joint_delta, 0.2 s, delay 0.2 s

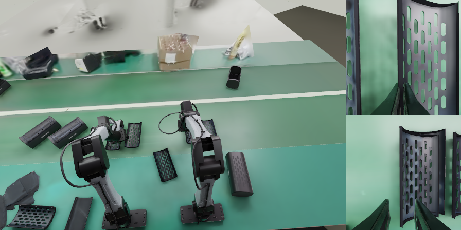R joints 5 104 78 -40 2 4, 427 -154 108, 41 -1 -91, 0 -100 1, 32. L joints 15 114 73 -31 28 7, 431 217 46, 41 -37 -83, -2 -92 40, 6. Camera -119 -62 896, 64 -2 -77, -6 -100 -3

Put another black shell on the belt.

R503523499526511503501 L499528494525488495494
